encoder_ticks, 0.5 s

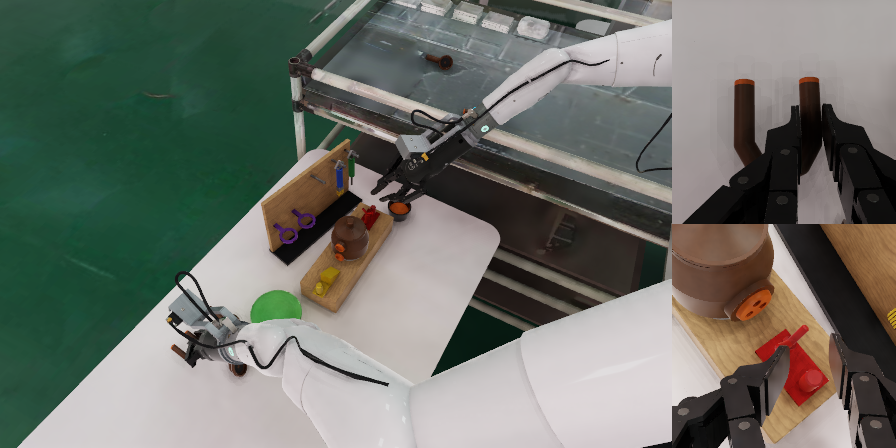R joints 66 -48 -63 71 -83 -34 25, 507 -93 149, 44 58 -69, 86 -48 16, 24. L joints -63 57 60 -45 -29 -22 49, 604 396 44, 65 10 -75, 11 -99 -4, 12. Camera 135 486 928, 40 -46 -79, -75 -66 0
2798,1503,1336,2855,1105,1665,2334,24,1335,2693,2734,1539,1722,1801,2609,12

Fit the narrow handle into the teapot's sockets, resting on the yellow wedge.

2733,1486,1408,2906,1154,1703,2054,26,1457,2679,2643,1353,2073,1725,2550,10
